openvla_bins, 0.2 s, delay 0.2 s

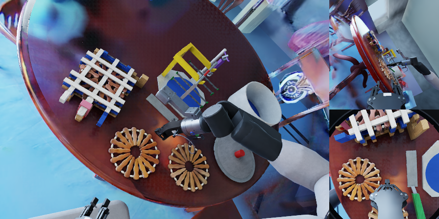R -23 77 819, -65 20 73, 56 -53 64, 0. L -178 256 632, 35 -70 63, 80 -13 -59, 45. Camera 697, 46 -44 -77

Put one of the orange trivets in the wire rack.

129 128 128 128 128 128 0 126 130 131 128 130 126 166
